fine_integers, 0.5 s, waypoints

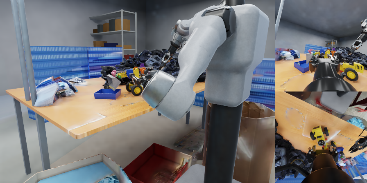R 463 -136 169, 46 18 -87, -36 93 1, 63. L 466 106 150, 90 -40 17, -43 -89 13, 46. Camera -249 853 295, 67 -71 -23, -73 -68 0
46275,-13573,16913,-4812,25845,1364,6346,46599,10614,15012,17697,-2532,20457,4599

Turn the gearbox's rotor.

46283,-13516,16931,-4897,25804,1332,6428,45623,11070,17212,17660,-2532,20567,4676
